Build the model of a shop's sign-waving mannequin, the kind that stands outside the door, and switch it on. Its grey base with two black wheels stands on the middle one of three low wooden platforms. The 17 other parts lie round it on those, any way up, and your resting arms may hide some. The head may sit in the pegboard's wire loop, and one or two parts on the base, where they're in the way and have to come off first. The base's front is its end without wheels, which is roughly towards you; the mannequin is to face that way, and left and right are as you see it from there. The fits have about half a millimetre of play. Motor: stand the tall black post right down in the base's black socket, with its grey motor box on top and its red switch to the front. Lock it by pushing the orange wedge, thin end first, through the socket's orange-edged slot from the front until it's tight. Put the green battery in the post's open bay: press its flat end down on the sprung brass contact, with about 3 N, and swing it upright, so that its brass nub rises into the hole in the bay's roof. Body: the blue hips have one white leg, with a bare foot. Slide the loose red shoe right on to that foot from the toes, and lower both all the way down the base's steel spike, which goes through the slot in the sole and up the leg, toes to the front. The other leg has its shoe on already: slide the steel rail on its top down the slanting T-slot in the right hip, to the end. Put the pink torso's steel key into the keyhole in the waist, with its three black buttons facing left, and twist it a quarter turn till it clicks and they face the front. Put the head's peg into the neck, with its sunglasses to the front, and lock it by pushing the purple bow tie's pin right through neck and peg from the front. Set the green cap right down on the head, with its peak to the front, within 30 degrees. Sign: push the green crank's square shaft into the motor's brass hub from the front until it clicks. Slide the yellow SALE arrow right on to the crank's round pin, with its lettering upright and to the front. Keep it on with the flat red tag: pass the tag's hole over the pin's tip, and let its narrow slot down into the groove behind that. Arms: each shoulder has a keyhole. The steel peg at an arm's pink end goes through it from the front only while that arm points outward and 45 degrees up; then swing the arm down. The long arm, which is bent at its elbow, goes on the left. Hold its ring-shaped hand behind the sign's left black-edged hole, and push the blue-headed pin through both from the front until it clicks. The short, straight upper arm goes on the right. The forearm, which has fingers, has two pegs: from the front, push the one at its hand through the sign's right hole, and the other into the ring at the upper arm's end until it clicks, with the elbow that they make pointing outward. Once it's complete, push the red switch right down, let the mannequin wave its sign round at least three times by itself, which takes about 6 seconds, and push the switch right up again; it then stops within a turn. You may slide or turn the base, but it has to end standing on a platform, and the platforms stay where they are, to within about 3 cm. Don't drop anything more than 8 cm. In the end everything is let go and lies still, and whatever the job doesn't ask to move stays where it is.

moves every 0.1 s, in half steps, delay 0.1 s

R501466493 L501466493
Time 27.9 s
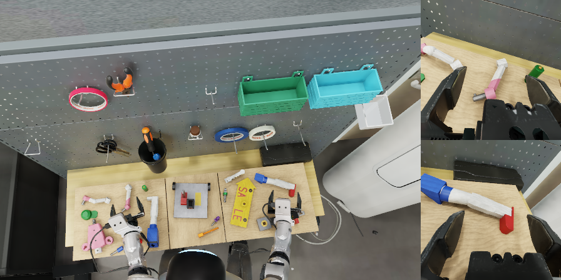C569 R568793312519534592597477488084e545748238 L422792304469526591594498533083e449755224

R501432488 L501432488
R474400471488496506500 L505408461483510498500
R451390458476492515500 L511404438467518492500
R420416429457486522460 L514424414447528489460
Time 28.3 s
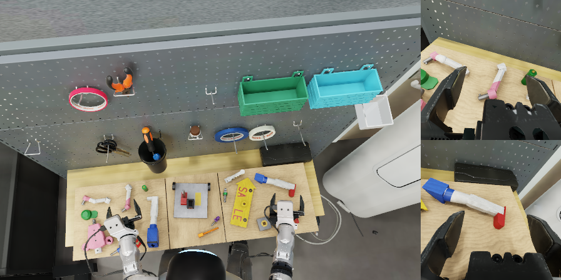C569 R566782305518543589597477492084e547749225 L421782296472536589596501529083e446750215

R404440415446484526460 L517444406439532487460
R397464400438482528460 L514464396435534487460
R398474390433482528460 L513472390432532486460
R420484402444486522462 L507478409444526488460
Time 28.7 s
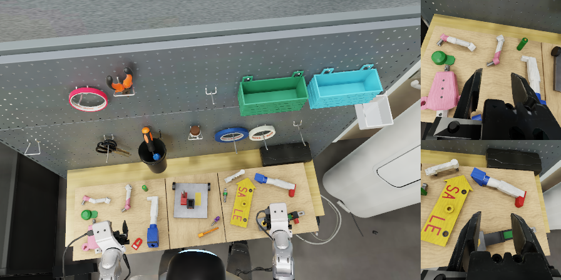C569 R549773291500570571599493507024e549747218 L423774279492569572600502509025e435738203

R437490418455490517477 L504482426457520491475
R468500447471494508500 L498488456478508496494
R474498471484494508500e531484504 L494492480491502500500
R484498486493498508500 L493494495
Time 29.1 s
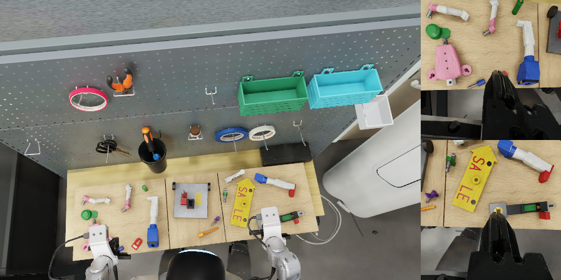C569 R542771282493582556599499513000e552746221 L425772270502581559600498499000e429730202

R493500495498500505500 L491496496
R498500496 L491496496
R500502496 L491498496
R500502496 L491498496
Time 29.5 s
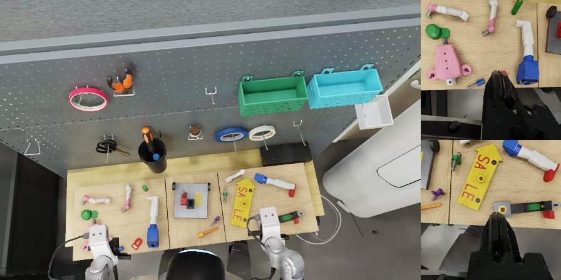C569 R541771282492582556599501513000e554745221 L425772270502581559600498499000e429730201

R500502496 L491498496
R500502496 L491498496
R500502496 L491498496
R500502496 L492498497
R500502496 L495498498
R500502496
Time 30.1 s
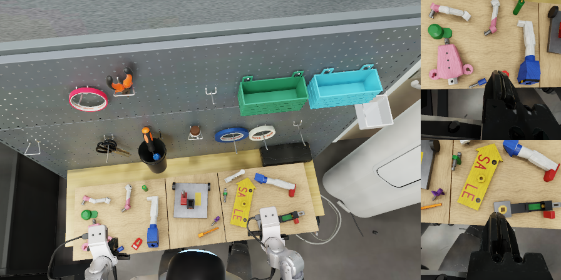C569 R542771282492582556599501513000e554745221 L424772270501581559600499500000e429730201

R500502496
R500502496 L519510515498520501514
R500502496 L542518533498540501508
R500502496 L564530550497562504511
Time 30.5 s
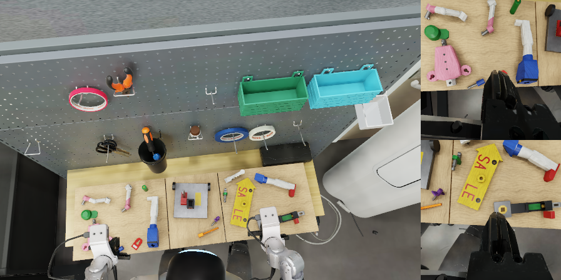C569 R542771282492582556599501513000e554745221 L427773273508581558599498489008e426729205

R500502496 L572538557497572504505
L578542559496578505511
L579546556494578505508
L579548553494580505512
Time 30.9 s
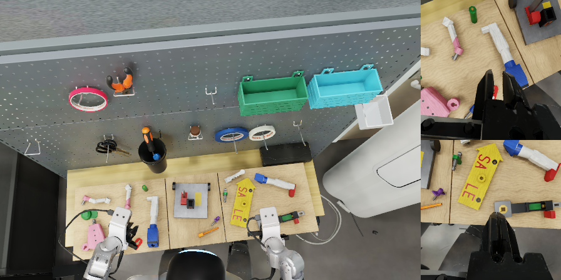C569 R541771282492582556599501513000e554745221 L441778284531582549584501446018e418729221

L578552550492580506508
L576554546492580506511
L574556543490580507508
L569558543489582510505
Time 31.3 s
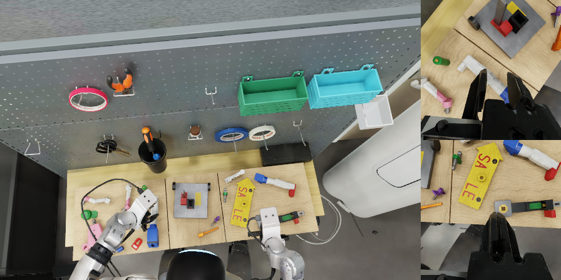C569 R541771281492583556599501513000e554745221 L457784296549582529549501413032e419732243

L569558546490584512500
L551548537493570513500
L533538528497556511500
L510522515500530509500
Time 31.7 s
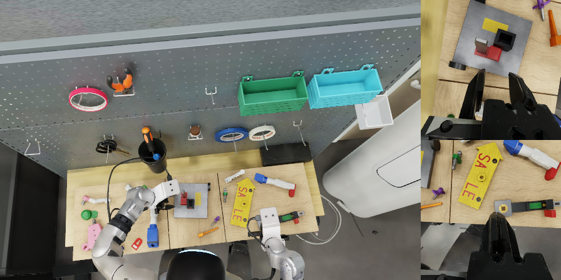C569 R542771281492583556599501513000e554745221 L469792302553585502508498400032e428736259

L502508512503514505500
L497496511504504503500
L500492513
L503490514
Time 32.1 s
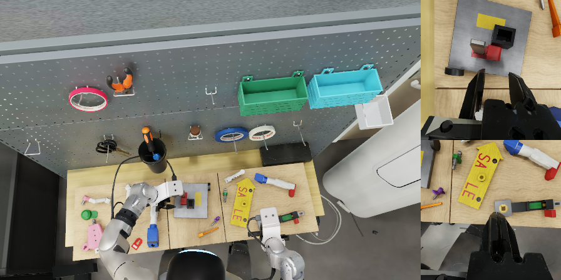C569 R542771281492583556599501513000e554745221 L469794302552586499503497400032e431737262

L505490513
L505488513
L505488513
L506488515
L505490513
L503490514
L503490514
L505490513
L505488513
L505490513
L506490515
L503490514
L503490514
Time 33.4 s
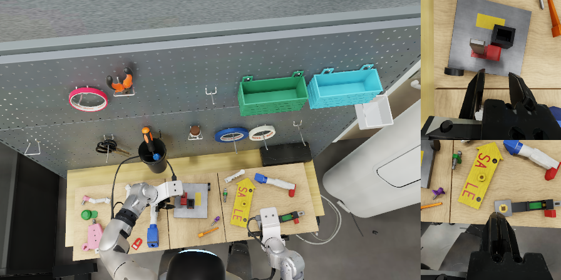C569 R542771281492583556599501513000e554745221 L469794302552585499502497400032e431737262

L503488514
L503488514
L503488514
L503488514
L503488514
L502492512
L500494509
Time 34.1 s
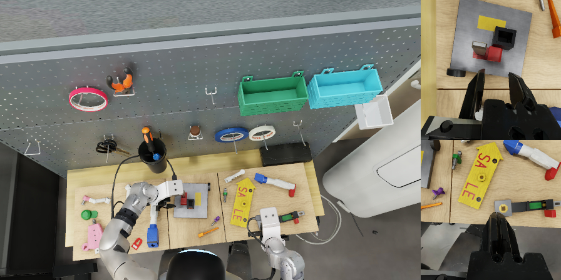C569 R542771281492583556599501513000e554745221 L469793303552585500502498400032e431737263

L500498504
L500498504
L500498504
L500498504
L506510503
L513520504
L514524502
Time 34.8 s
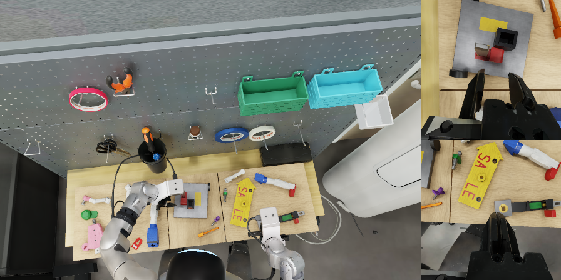C569 R542771281492583556599501513000e554745221 L470794303552585500502499400032e432737263

L513522503
L510518502
L510518502
L507514501
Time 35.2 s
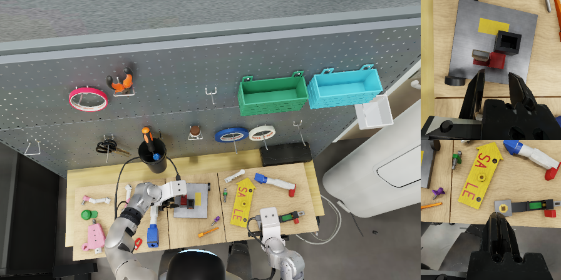C569 R542771281492583556599501513000e554745221 L472798303552586500502499400032e435739264

L508514503
L510514502
L509512500
L504508500
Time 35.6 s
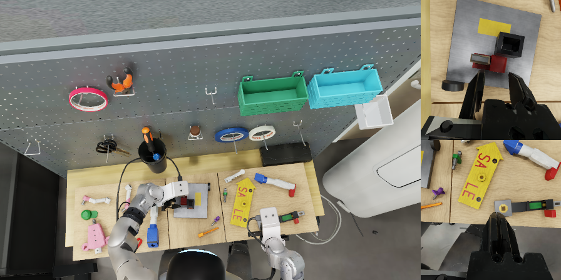C569 R542771281492583556599501513000e554745221 L473800303552586500502499400032e436739264

hold
hold
hold
hold
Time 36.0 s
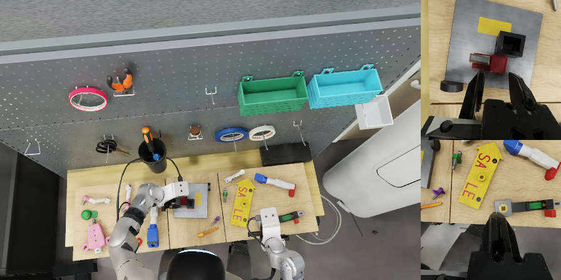C569 R542771281492583556599501513000e554745221 L473800303552586500502499400032e437740264

hold
hold
hold
L500500500500502500467
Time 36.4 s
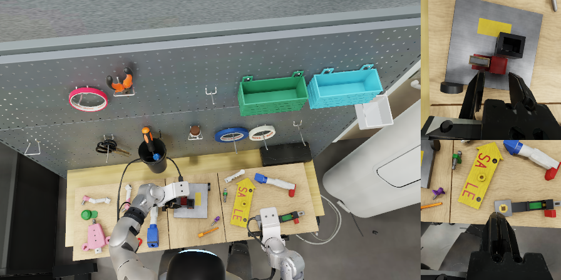C569 R542771281492583556599501513000e554745221 L473800303552586500502499400033e437740264

L500500500500502500467
L500500500500502500478
L500500500500500500478
L500500500500500500478
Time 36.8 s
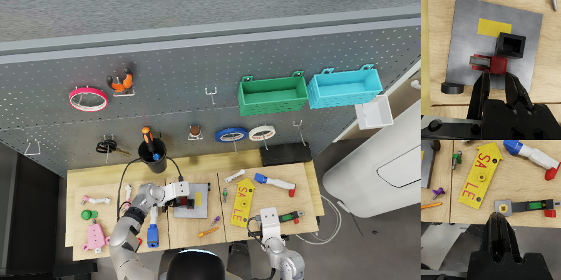C569 R542771281492583556599501513000e554745221 L473800303552586500501499400022e437739265

L500490500
L502482499
L502464499
L500454500
